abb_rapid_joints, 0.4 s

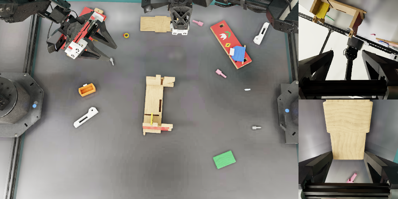R joints -36 38 -14 0 66 -36, 301 -58 13, 0 0 -100, 100 0 0, 51. L joints 56 2 45 -72 67 -77, 138 151 127, -44 -76 -48, 88 -24 -42, 49. Camera -173 14 812, 25 2 -97, 3 -100 -1
T_ROB_R: MoveAbsJ [-36.3,37.9,-13.8,0.0,65.9,-36.2], vmax, fine, tool0;
T_ROB_R: g_MoveTo 50.8;
T_ROB_L: MoveAbsJ [55.6,1.5,45.1,-72.3,66.7,-76.8], vmax, fine, tool0;
T_ROB_L: g_MoveTo 48.5;

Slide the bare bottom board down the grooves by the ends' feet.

T_ROB_R: MoveAbsJ [-36.2,36.1,-13.7,1.8,67.8,-35.2], vmax, fine, tool0;
T_ROB_R: g_MoveTo 10.0;
T_ROB_L: g_MoveTo 49.1;
